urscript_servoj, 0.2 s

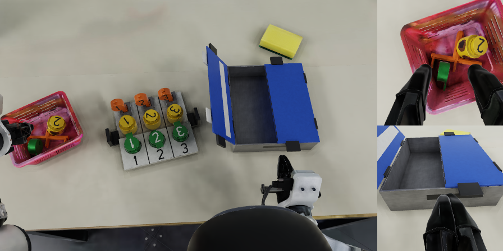R joints -11 -65 56 -36 44 -21 -61, 260 -151 75, 98 -1 -21, -2 -100 -5, 0. L joints -63 79 -27 39 -50 67 -26, 338 397 121, 56 10 -82, 13 -99 -4, 34. Camera 76 54 682, 41 -2 -91, -4 -100 0
servoj([-0.2002, -1.1395, 0.9855, -0.6304, 0.7623, -0.3694, -1.0644]) # right
rq_move(255) # right
servoj([-1.1078, 1.3868, -0.4641, 0.6783, -0.8702, 1.1615, -0.4559]) # left
rq_move(149) # left

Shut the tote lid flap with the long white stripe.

servoj([-0.2608, -1.0338, 1.0462, -0.6365, 0.7137, -0.2743, -1.0536]) # right
rq_move(148) # left
